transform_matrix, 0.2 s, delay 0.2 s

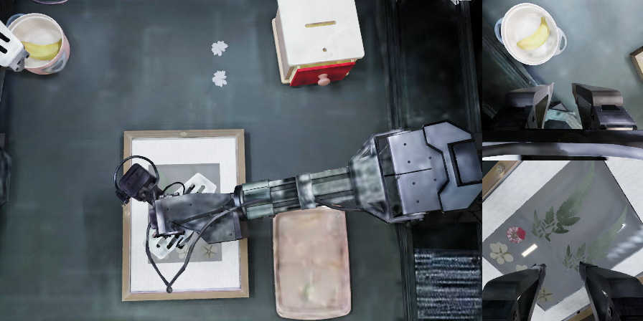R -77 13 61, 0 0 -100, 79 -62 0, 37. L 187 303 167, 1 -1 -100, -57 -82 0, 24. Camera -79 -55 810, 14 -4 -99, -1 -100 4
right matrix: 0.616 0.788 0.001 -0.077 0.788 -0.616 -0.003 0.013 -0.002 0.002 -1.000 0.061; gripper: 0.037
left matrix: 0.820 -0.573 0.007 0.187 -0.573 -0.820 -0.005 0.303 0.008 0.000 -1.000 0.167; gripper: 0.024

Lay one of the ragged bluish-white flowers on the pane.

right matrix: 0.768 0.641 0.000 -0.002 0.641 -0.768 -0.002 -0.002 -0.001 0.001 -1.000 0.061; gripper: 0.038
left matrix: 0.820 -0.572 0.007 0.187 -0.572 -0.820 -0.005 0.303 0.009 0.001 -1.000 0.167
